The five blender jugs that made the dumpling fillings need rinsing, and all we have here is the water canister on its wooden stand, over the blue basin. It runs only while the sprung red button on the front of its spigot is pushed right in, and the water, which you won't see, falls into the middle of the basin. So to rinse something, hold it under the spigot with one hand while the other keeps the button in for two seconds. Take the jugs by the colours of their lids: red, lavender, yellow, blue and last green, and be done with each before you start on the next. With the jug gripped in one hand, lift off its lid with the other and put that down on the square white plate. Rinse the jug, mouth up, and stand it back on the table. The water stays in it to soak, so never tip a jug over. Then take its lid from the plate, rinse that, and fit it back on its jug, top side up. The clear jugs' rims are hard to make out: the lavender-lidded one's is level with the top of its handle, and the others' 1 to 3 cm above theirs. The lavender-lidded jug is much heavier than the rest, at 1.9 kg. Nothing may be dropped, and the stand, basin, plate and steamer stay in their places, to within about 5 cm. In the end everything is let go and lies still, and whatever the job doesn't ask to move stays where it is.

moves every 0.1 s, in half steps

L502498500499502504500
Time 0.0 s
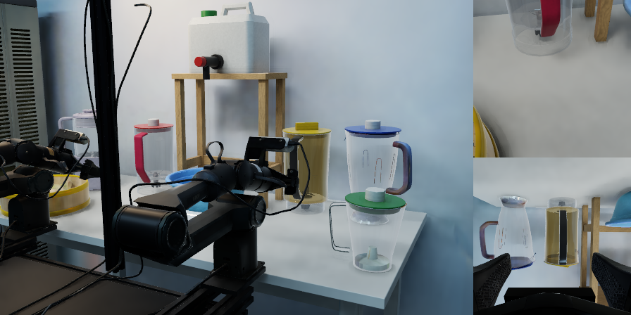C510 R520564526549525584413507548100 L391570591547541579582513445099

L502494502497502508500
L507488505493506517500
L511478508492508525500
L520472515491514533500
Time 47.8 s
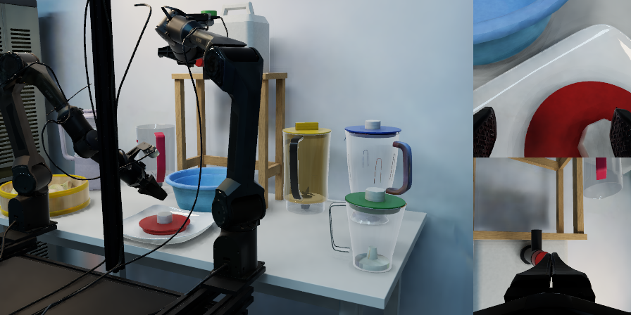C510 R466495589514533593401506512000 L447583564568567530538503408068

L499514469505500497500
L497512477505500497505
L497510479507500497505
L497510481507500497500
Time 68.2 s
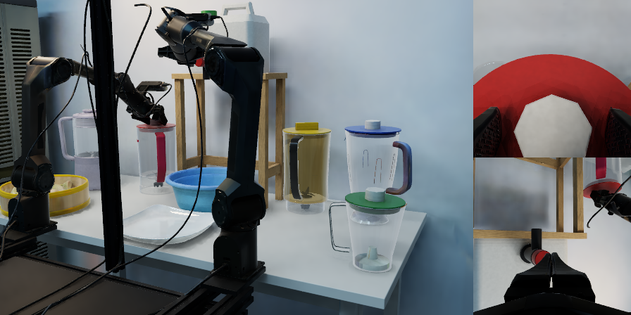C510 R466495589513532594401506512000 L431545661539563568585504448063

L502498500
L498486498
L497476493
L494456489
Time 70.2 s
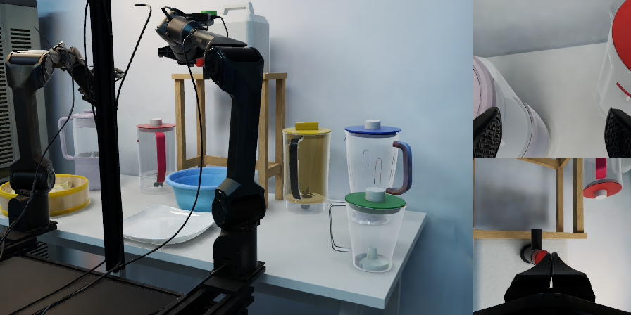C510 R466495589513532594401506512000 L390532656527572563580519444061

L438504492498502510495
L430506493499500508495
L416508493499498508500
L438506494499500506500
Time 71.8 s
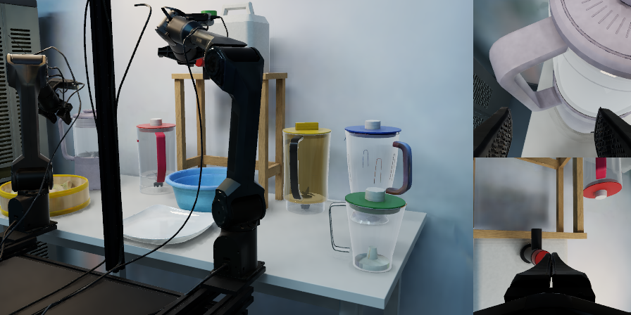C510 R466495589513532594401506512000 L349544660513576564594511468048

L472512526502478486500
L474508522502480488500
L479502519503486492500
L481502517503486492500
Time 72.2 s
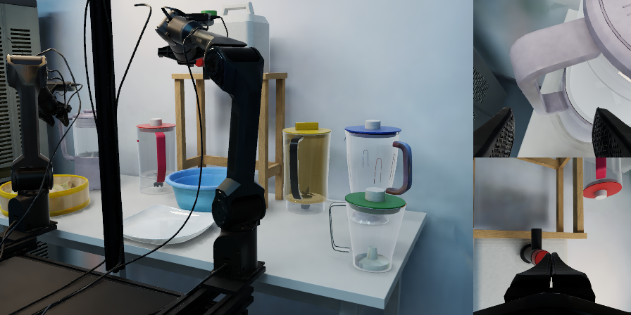C510 R466495589513532594401506512000 L347546662512575565597505476046

L481500519505486493500
L478500521506484491500
L481502517503488492500
L484502514503490492500
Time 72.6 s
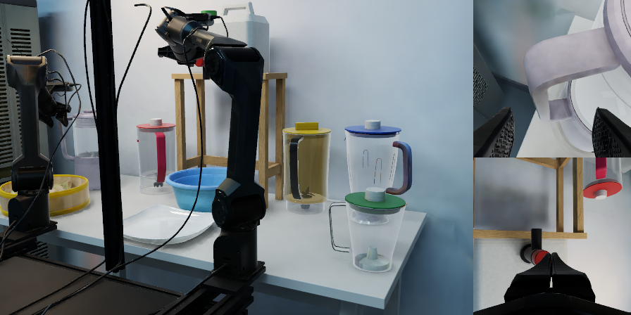C510 R466495589513532594401506512000 L345547664511574566598501482046

L486500512503490494500
L486498512503492496500
L488498510502494498500
L489498508
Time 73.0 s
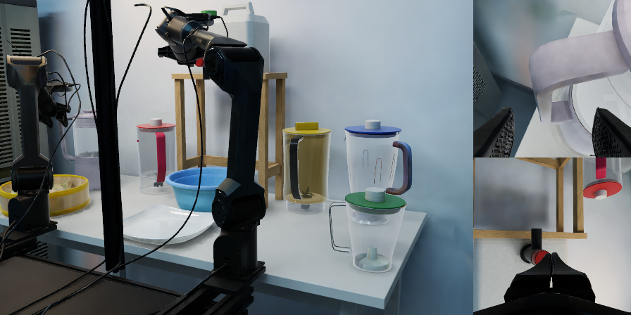C510 R466495589513532594401506512000 L345547664511574566599499484046

L489496508
L491496507
L491496507
L491496507
L493498505
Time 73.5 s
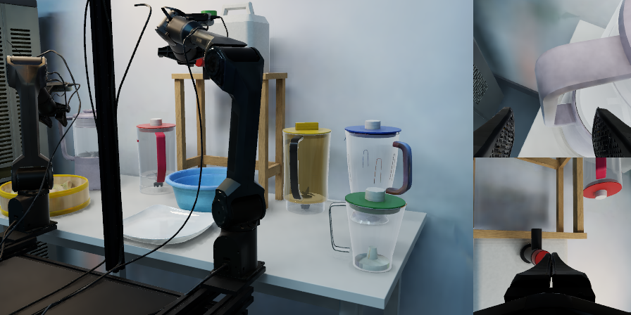C510 R466495589513532594401506512000 L344547665510573567599500485046

L495498503
hold
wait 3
L501506504
L502512511
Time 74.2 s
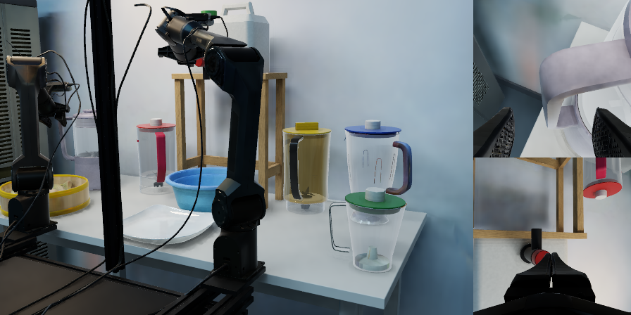C510 R466495589513532594401506512000 L343547666510573567599500486046

L504522523500502500500
L505530533
L508534538500506502500
L511534536502506502500
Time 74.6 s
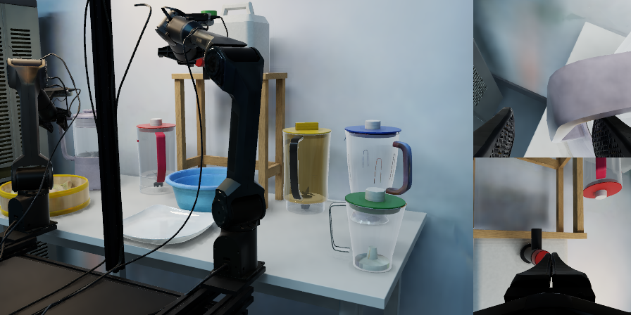C510 R466495589513532594401506512000 L343552670510574567599499486046

L509526530502506502500
L508518524
L508508513502504502460
L507502507502504502460
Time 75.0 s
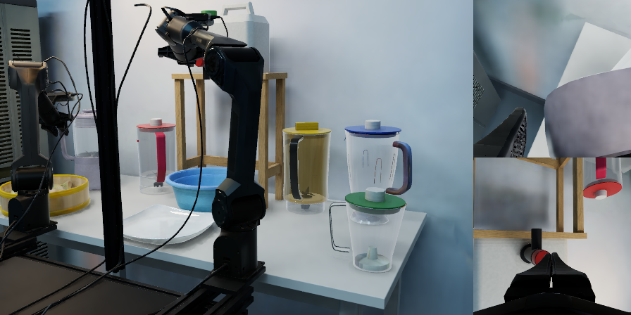C510 R466495589513532594401506512000 L344556674511573567599499484024

L506500503502504502468
L498500500500500500483
L500500498498500500484
L500500498498500500484
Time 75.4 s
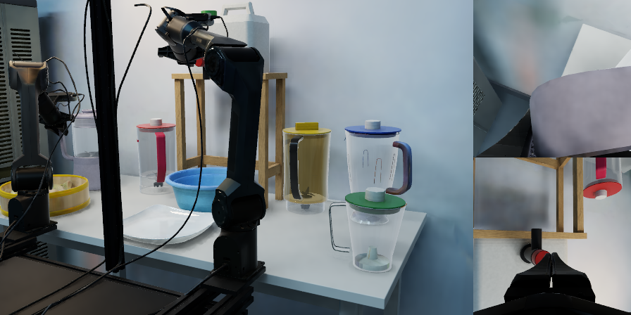C510 R466495589513532594401506512000 L345556674512573567599500483016

hold
hold
hold
hold
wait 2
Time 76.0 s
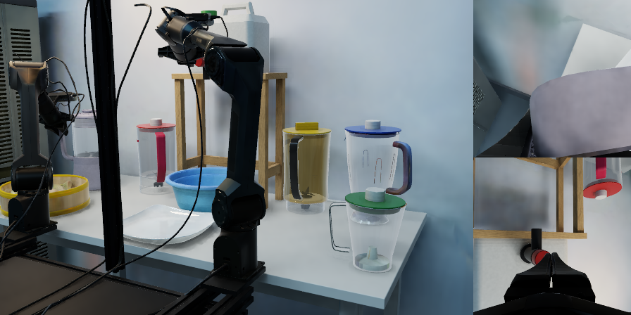C510 R466495589513532594401506512000 L345556674512573567599500483016

hold
L502484498501500496490
L502468498503500492490
L502446498506500487490
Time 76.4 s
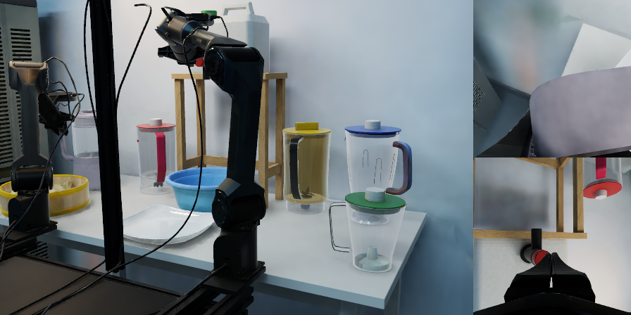C510 R466495589513532594401506512000 L344556675512573567598500483016

L505422497507498479490
L505418495508498477490
L509414495510496475490
L516414501512494478490
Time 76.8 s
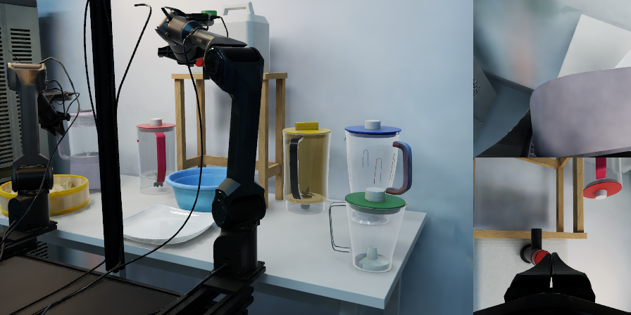C510 R466495589513532594401506512000 L342556673516576563598496480016

L519414505515492480490
L523414508517490480490
L523416508517490480490
L523416508517490480490
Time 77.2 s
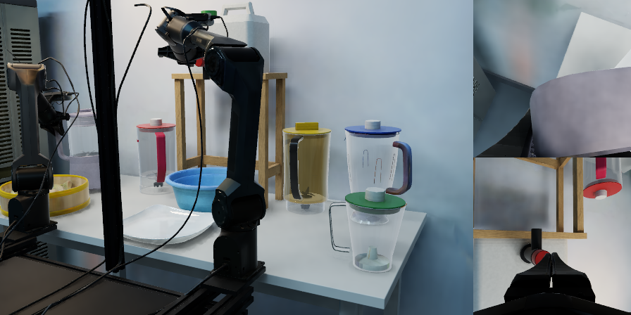C510 R466495589513532594401506512000 L342556673516577562598496480016

L523416508517490480490
L523420508517492482490
L521424509517492484490
L516428515518492487490
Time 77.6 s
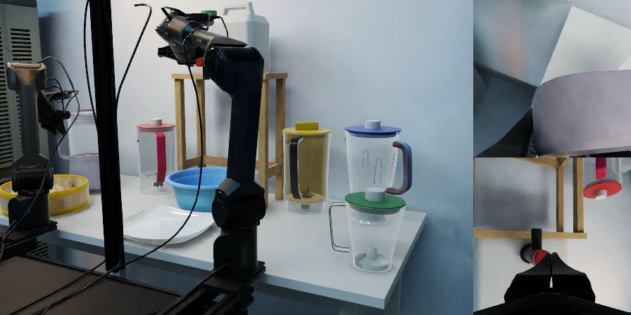C510 R466495589513532594401506512000 L344555670520578559597491479017

L507434519520492491490
L500440524521488493490
L496446524519488495490
L497462520515490496490
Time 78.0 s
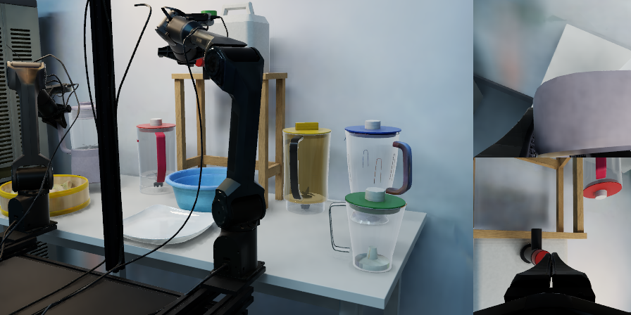C510 R466495589513532594401506512000 L345548673520573565598490482017

L498482512509496497490
hold
L502508498
L501510496
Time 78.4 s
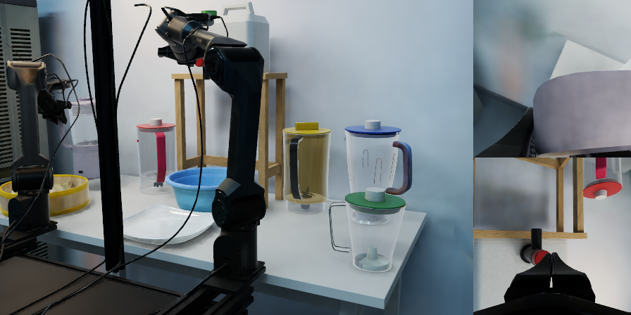C510 R466495589513532594401506512000 L345546674519571568598490483017

L501510496
L501510496
L500508498
L500506498
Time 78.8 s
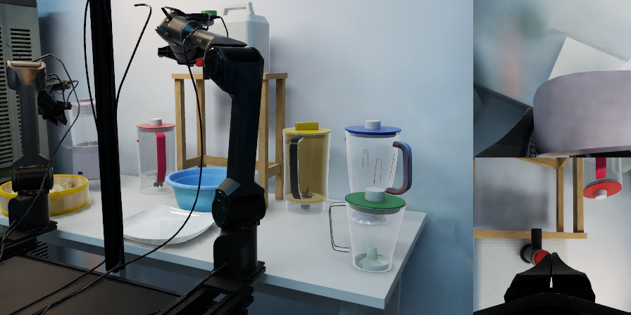C510 R466495589513532594401506512000 L345547674520571567598490482017

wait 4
L502498500
L504496499500502502490
L513488496503504505490
L519480493505506507490
L530466487507508507490
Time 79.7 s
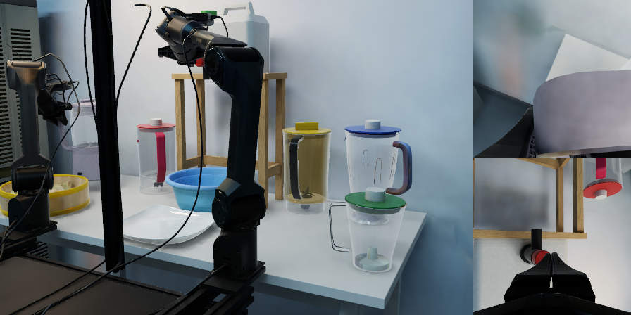C510 R466495589513532594401506512000 L346547673520572567598491481017

L541452482511508508490
L553438474511508506490
L560430469512506502490
L561430461509504497490
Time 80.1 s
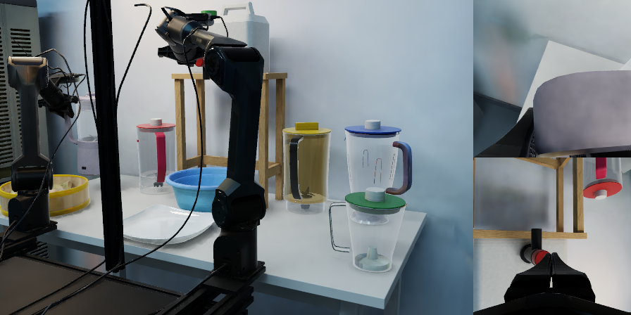C510 R466495589513532594401506512000 L354538669521569569597495475017

L559434457507500495490
L544450464505498497490
L535458459504500501490
L532462452
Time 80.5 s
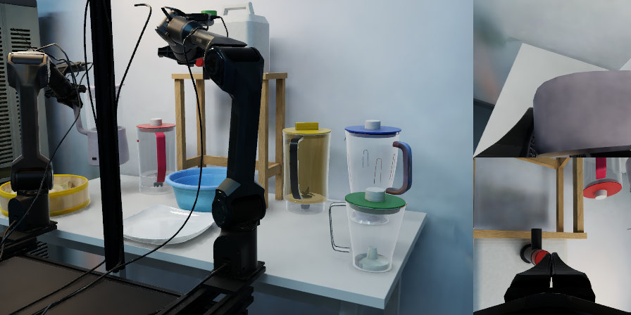C510 R466495589513532594401506512000 L364530661525569568596492473017

L516470462503498505490
R496502499498498502514 L517476456503498505490
R494502499496494501510 L522480449503498505490
R492502499494494501506 L516484462503496505490
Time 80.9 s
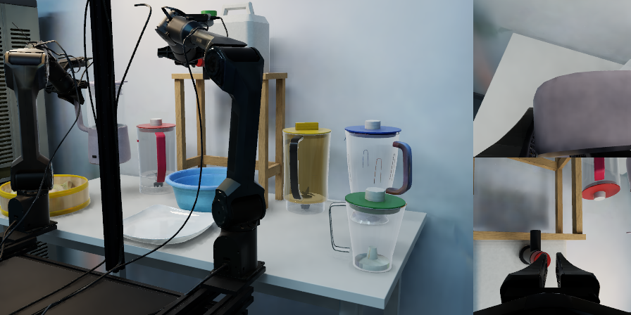C510 R465496589512534593401506511011 L369527651525570567595494471017

R485506496492486499510 L523488457
R479506495488480498510 L528492454504494501490
R482506497490482498506 L519494467504492501490
R474504496488476498511 L524498465504492501490
